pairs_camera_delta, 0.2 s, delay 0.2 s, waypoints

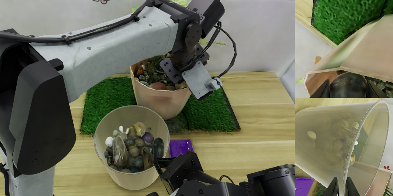R 26 139 410, -57 -11 82, -39 -84 -38, 10. L 107 -73 553, 24 18 95, -80 60 9, 39. Camera 557, 3 -61 -79

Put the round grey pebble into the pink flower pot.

R: position x=+0 y=+0 z=+1 rotation rx=+0.4 ry=-0.1 rz=-0.1 grip=-4 | L: position x=+3 y=+8 z=+22 rotation rx=-0.8 ry=+1.8 rz=-3.0 grip=-5
